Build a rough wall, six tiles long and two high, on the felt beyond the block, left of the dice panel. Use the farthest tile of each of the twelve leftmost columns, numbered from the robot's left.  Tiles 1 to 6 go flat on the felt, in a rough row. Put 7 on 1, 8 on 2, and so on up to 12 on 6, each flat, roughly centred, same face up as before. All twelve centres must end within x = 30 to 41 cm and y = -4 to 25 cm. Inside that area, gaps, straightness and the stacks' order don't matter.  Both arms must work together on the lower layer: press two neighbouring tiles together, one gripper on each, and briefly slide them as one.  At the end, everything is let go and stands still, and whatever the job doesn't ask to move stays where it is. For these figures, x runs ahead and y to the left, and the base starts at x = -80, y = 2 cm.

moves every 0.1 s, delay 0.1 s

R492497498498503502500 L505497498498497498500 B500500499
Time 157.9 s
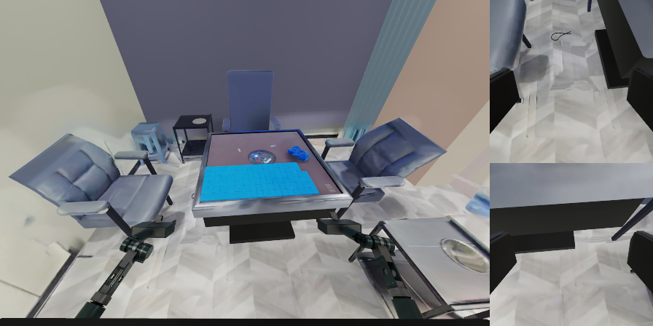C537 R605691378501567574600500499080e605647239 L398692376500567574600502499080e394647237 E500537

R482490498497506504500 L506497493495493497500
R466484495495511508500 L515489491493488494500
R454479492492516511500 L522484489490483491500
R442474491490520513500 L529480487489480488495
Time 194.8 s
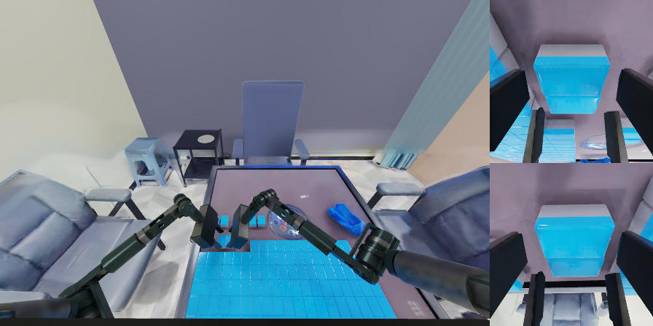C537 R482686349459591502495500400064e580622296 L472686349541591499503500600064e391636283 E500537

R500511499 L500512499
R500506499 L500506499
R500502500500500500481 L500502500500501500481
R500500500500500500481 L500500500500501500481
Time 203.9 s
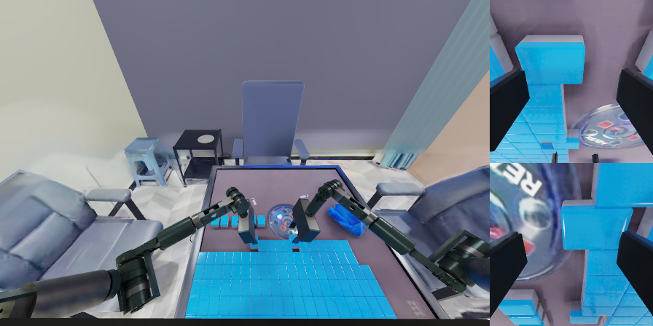C537 R555683352478598501499501400065e630621291 L511682351530595500500500600064e423623298 E500537

R502501491e501506493 L499502491
R500501498 L499501497
hold
hold
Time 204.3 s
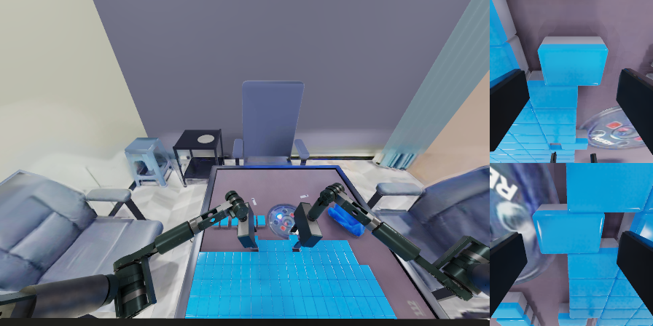C537 R556683348479598500499500400065e631623288 L511683348530595500500500600064e422625296 E500537

hold
R500506501 L501507500
R500513502 L501514500
R500516501 L500516499
R500515499 L500516499
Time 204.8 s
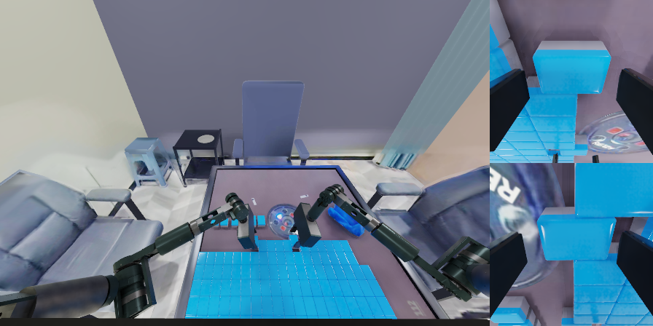C537 R556687349478598501499501400065e631623287 L511687348530595500500500600064e422626295 E500537

R500510499 L500511499e506504494
R500506499 L500506500e506503495
R500502500499499501481 L501502499500500500481
R500500500499499501481 L500500499500500501481
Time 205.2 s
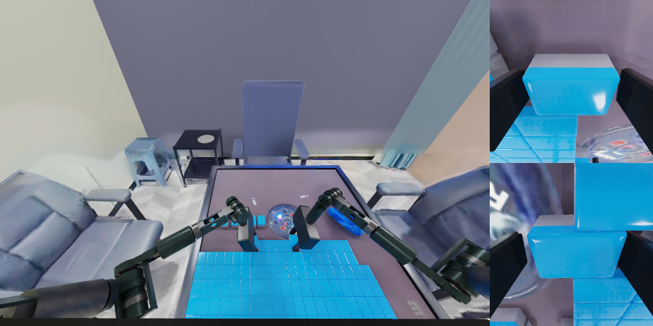C537 R556690349478598500499500400059e630624286 L511690348530596500500500600059e423627294 E500537

R500500500500500500493 L500499500500500500493
R500500500500500500495 L501499500500500500495
R500493500500500500495 L500493500500500500495
R500487500500500500495 L499487500500500500495
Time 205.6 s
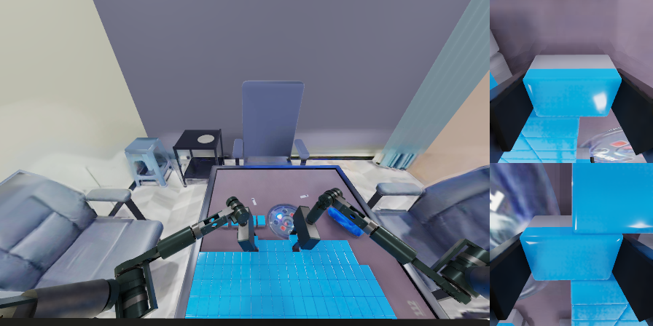C537 R556690348478598499500499400051e630624287 L510690347529596500500500600051e423626294 E500537

R500478501500500500505 L501478501500500500505
R500472501 L501472501
R495482505 L494481505
R489493509e487502506 L486493509
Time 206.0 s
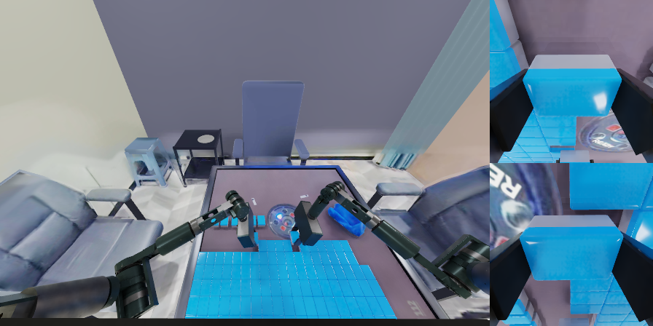C537 R555681349478598499500499400051e630622289 L510681348529596500500500600051e422625296 E500537

R479498516e474503511 L472498516
R470499521 L461500522
R462499526 L451500528
R459498529 L446500530500498500500
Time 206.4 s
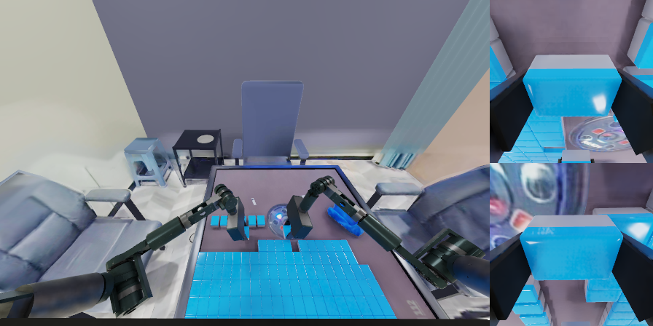C537 R547680356478598499499499400051e620621295 L498680355529596500501500600051e415625298 E500537

R456498530 L443500532
R457498530501501500500 L444500531
R462498527 L449499529
R465498524 L455499526
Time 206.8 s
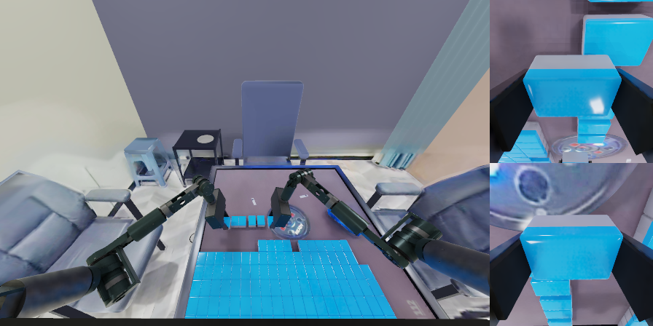C537 R530681368478598500498500400051e601616303 L475680367529596500499500600051e402623300 E500537

R475499517 L468499518
R482498510 L478499512
R492499505 L490499506
R497499501 L498499502
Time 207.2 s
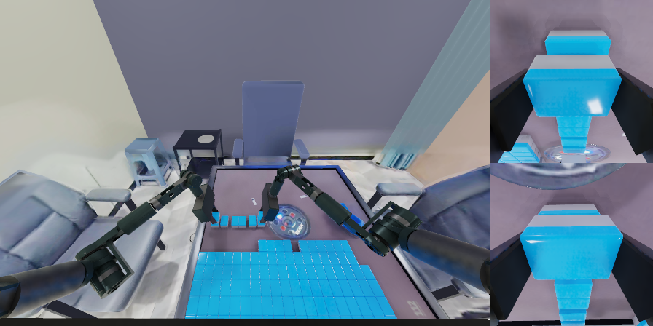C537 R521680375478598500499500400051e590611308 L463680374529596500499500600051e396621302 E500537

hold
hold
R500505500499499501500 L499506500
R500510500 L498512501
R501509500 L499510500
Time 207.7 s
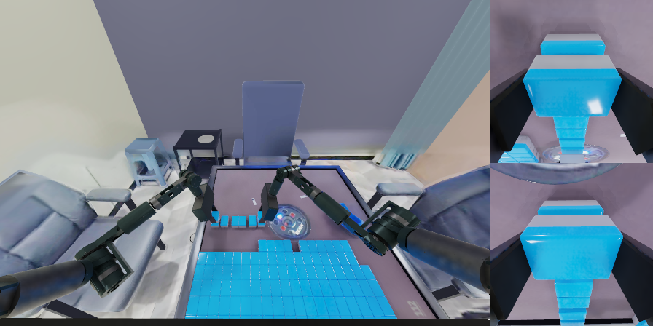C537 R521682375478598499499499400051e589610308 L462682375529596501499500600051e396621302 E500537

R500506500 L500506499
R500503500500499500514 L500503500500500499514
R499501500500499500514 L500501500500500500514
R500494500500500500505 L500494500500500500505
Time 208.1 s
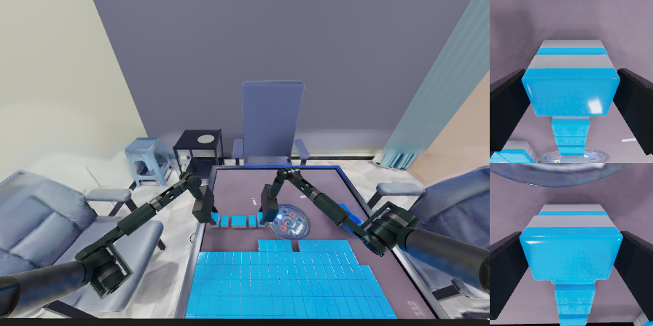C537 R521684375478597499500499400062e589610308 L462683375530596501499500600062e396621302 E500537

R500487500 L500487500
R500483500 L500483500
R500481500 L500480500
R503489498 L507488497
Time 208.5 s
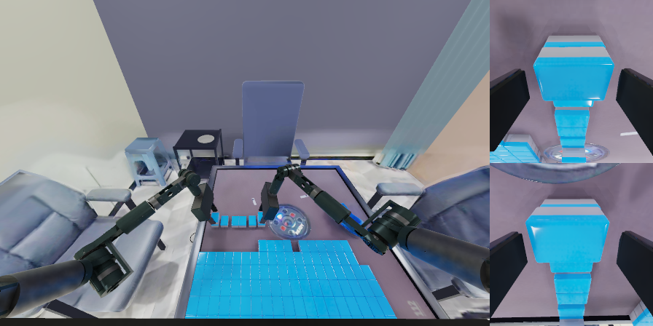C537 R520678375478597499500499400064e590610308 L462679374529596500499500600064e396621303 E500537

R505497495 L513497495
R511500488 L525501488
R516501482500500502500 L537500482
R522502478 L548500477
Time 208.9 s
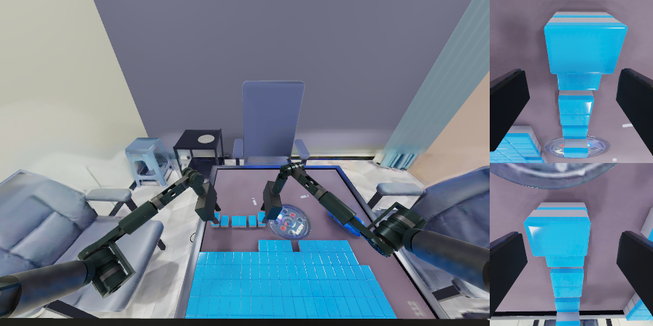C537 R524676371476597499500500400064e597613306 L472676370529596501498500600064e401621302 E500537

R525502475500501502500 L554500475
R525501473e532522478 L558500473
R527502472500500502500e531520476 L560500472
R525502473 L559500472
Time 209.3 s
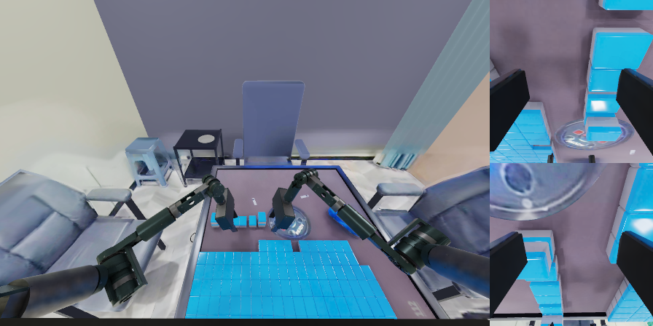C537 R533676361474596500500500400064e609620299 L492676361530596501499500600064e412623301 E500537

R526503474500500502500 L557500473500502500500
R522511476 L550509476
R520520479 L544518479
R514518485499501501500 L530516484
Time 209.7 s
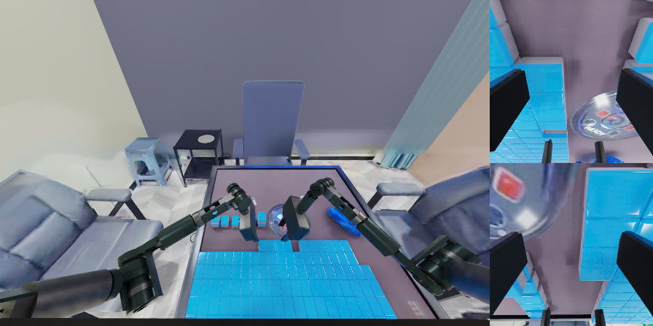C537 R542679351471596500500500400064e620625290 L514678351530595500500499600064e426622298 E500537

R510511491 L518511489
R505505495 L509504495
R501502498 L503501499
hold
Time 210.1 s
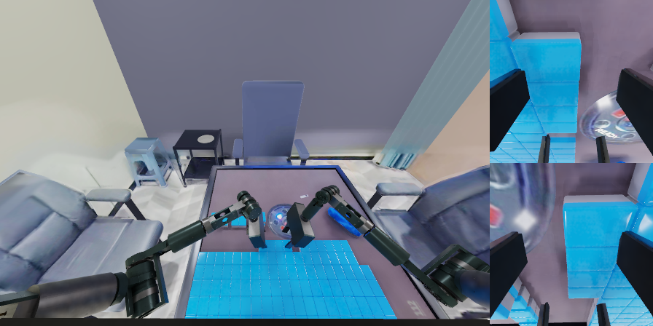C537 R546683347470595499499499400064e624627286 L521682347530596500500500600064e431621296 E500537

hold
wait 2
R500505500 L500505499
R499509500501499500500 L501509498
R500509499 L500509498
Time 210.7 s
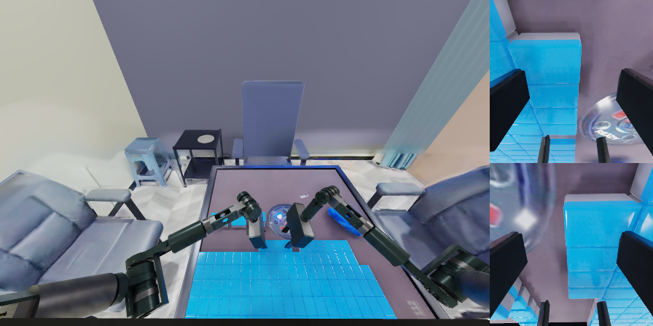C537 R545684348470595500499500400064e624628285 L521684347530595500500500600064e431621296 E500537

R501507499 L498507499
R502503503 L498504503
R502501506 L498502507
R501501511 L499501511
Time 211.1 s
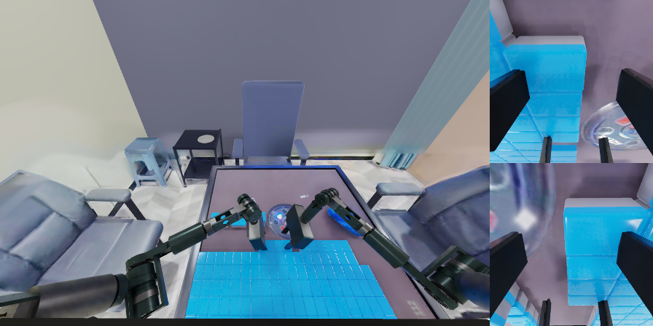C537 R545686348470595500500500400064e624628285 L521686347530595500500500600064e431621296 E500537

R501500514 L500500514
R500500514 L500500515
R500500514 L499500514
R500496510 L499495510
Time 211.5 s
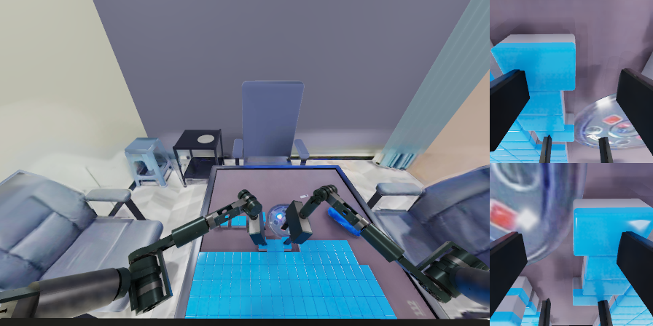C537 R546686354470595500500500400064e622627288 L522686353530595500500500600064e433618299 E500537

R500492506 L500490506
R501491493 L499491493
R502493481 L498493481
R502498480 L497499480
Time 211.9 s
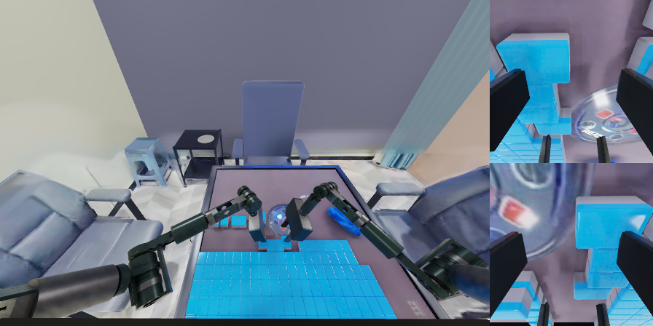C537 R546683353470595500500500400065e622626288 L521682352530595500500500600064e432617300 E500537

R502501484e504508488 L498502484
R501501492e500506492 L499502491
R500501497 L500500498
L499500500
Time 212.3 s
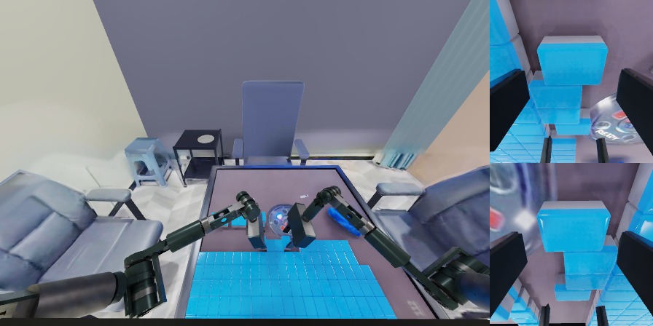C537 R547683347470595500500500400065e624628285 L520683347530595500500500600064e430621297 E500537

hold
hold
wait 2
R499502500 L501502500500499500500
R499505499 L502505500
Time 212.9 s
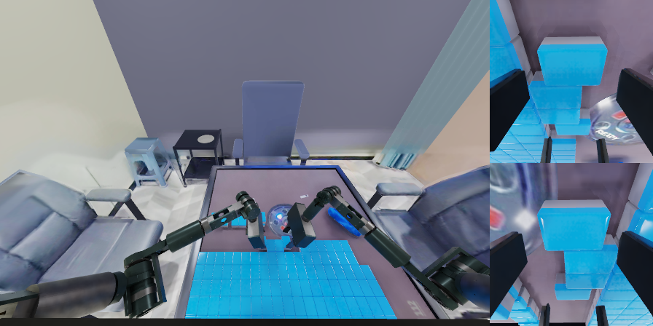C537 R547683348470595500500500400065e624628284 L520683347530595500500500600064e430622297 E500537

R500508499 L501508499
R500510500 L500510499
R500512500 L500513499
R500515499 L500515500e505505493
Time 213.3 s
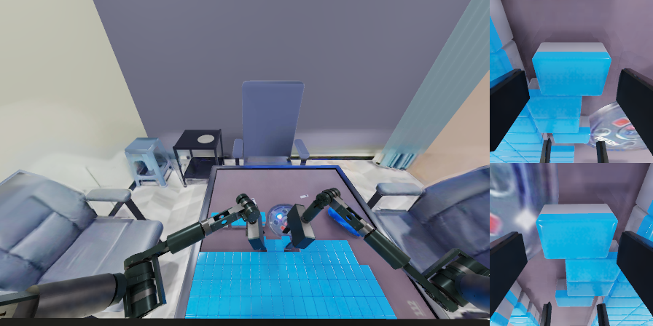C537 R547687348470595501500500400065e624629284 L520687347530595500499500600064e430622296 E500537

R500511499 L500510500e504504493
R500506499 L501505498
R499502500500500500481 L500502499500499500481
R500500500500500500481 L500501500500499500481
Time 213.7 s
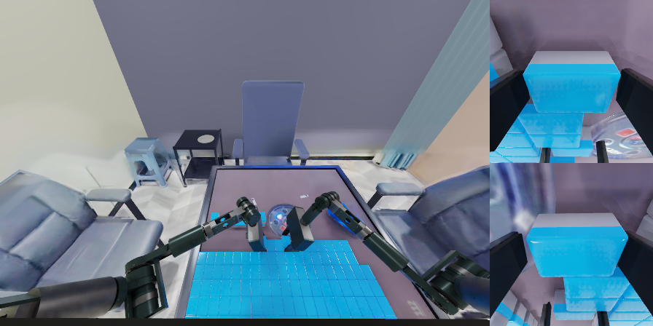C537 R547690348470595500500500400059e623630283 L520690347529596501499500600059e431623294 E500537

R500499500500500500493 L500500500500500500493
R500499500500500500495 L499499500500500500495
R500493500500500500495 L500493500500500500495
R500487500500500500495 L500487500500500500495
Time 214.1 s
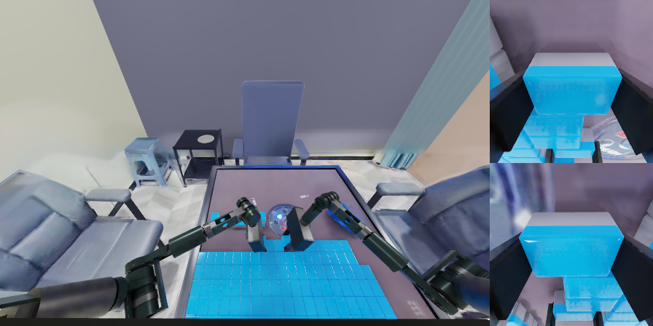C537 R546690347470595500500500400051e623630283 L520690347529596501498500600051e431623294 E500537

R500479501500500500505 L500479500500500500505
R500473501 L500473501
R494469505 L494481505
R489468509 L487493509
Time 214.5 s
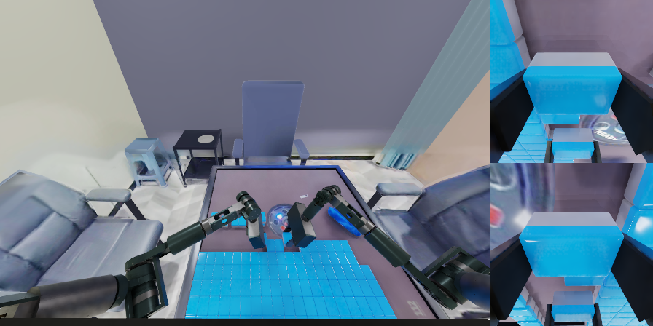C537 R546681347471596499500499400051e623628286 L520681347529596500499500600051e430622296 E500537

R478481517e472496517 L473499516
R469494524e462497518 L463500523
R460499527 L454500529
R456498530 L449500531
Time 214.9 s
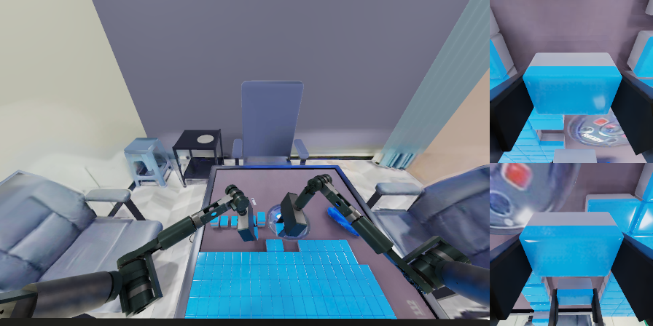C537 R537674355470596500499500400051e612625293 L508680354529596500499500600051e423622298 E500537

R455498530 L446500533
R455498531500500500500 L446500533e464492514
R459497528 L451500530e467490513
R463498524 L455500527
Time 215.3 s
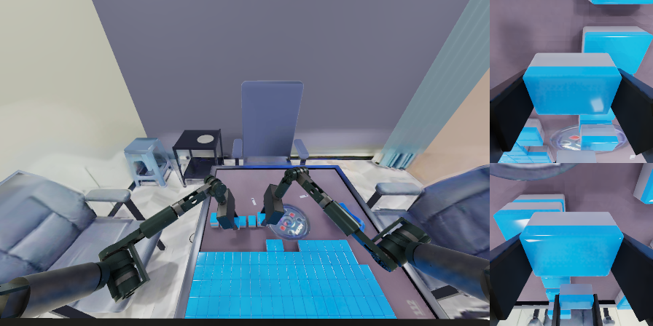C537 R517674369471596500500500400051e592617303 L484680369529596500499500600051e409620303 E500537

R473498517 L468500519
R482498511 L479500513
R492508505 L490500506
R497517501 L497499501
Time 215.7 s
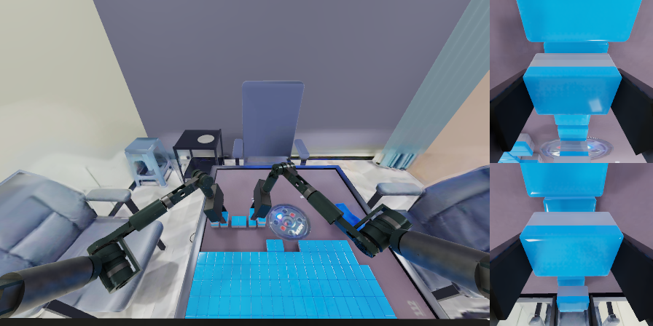C537 R508675375470595500500500400051e582610307 L474680374529596501498500600051e403618305 E500537

R500516499 L500500500
R500510499
R500505500
Le496498502
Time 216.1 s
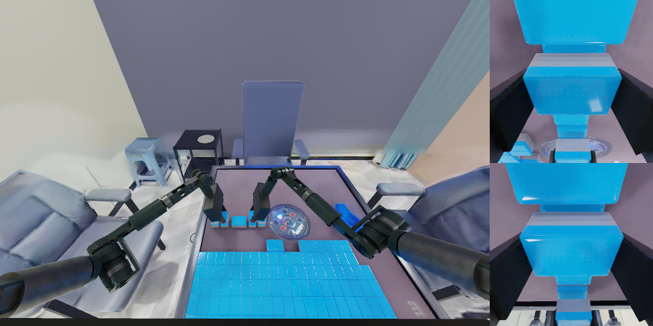C537 R509680375470596500500500400051e581611306 L474680375529596501498500600051e403618305 E500537

Le496498502
hold
hold
hold
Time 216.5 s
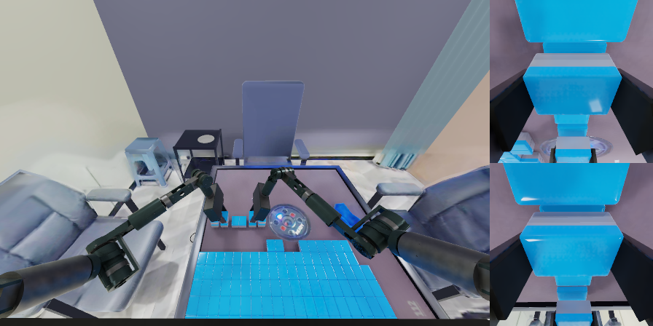C537 R509680375470596500500500400051e581611306 L475680374529596500499500600051e402618306 E500537

R499504500 L500505500
R499509499 L500510500500501500500
R500508499 L500509500
R500506500 L500505500
R500503500500500500514 L500503500500500500514
